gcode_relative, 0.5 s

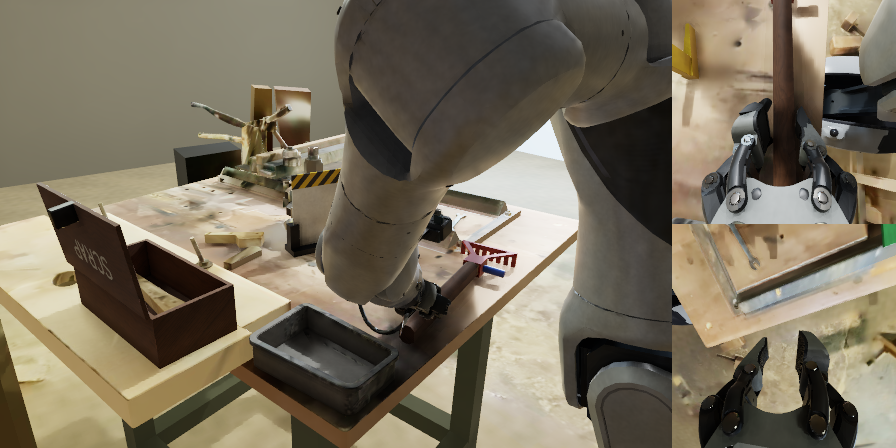R 439 -394 199, 12 40 -91, 96 -28 0, 33. L 198 206 27, 11 -76 -64, -99 -14 -1, 26. Camera -155 789 427, 64 -67 -37, -73 -69 0

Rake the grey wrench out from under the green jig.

T1 G91 G1 X0.0 Y0.0 Z0.0 A0.0 B0.0 C0.0 S34.4
T2 G91 G1 X-0.7 Y-0.3 Z-0.1 A-0.1 B0.2 C0.1 S47.9
